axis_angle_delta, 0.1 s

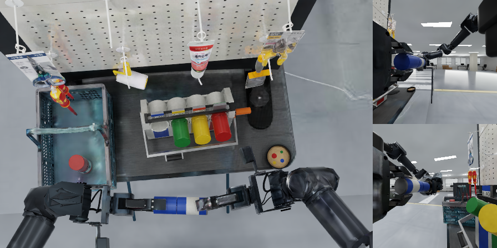R 374 -33 259, -17 99 0, -1 0 -100, 45. L 380 65 257, -6 -100 3, 0 -3 -100, 44. Camera 280 4 1603, 22 -1 -97, -4 -100 0

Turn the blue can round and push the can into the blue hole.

right position: 0.0 0.0 -0.1; gripper: 6.4
left position: 0.0 0.1 0.0; gripper: 0.0
